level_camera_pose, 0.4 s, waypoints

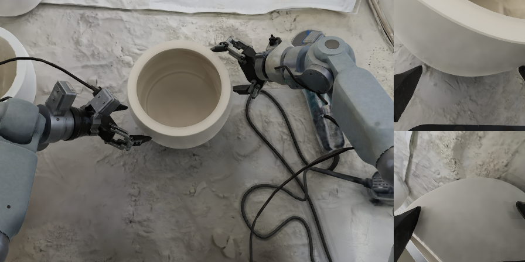R 49 1356 514, -69 69 22, 45 64 -62, 101. L -124 1356 391, 70 68 20, 55 -34 -76, 101. Camera 1461, 0 96 26, 100 0 0
R512839378431569522545564438101 L469839348570568520555466424101

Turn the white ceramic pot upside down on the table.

R509838376430569520545564438101 L472838349571567521554466423101
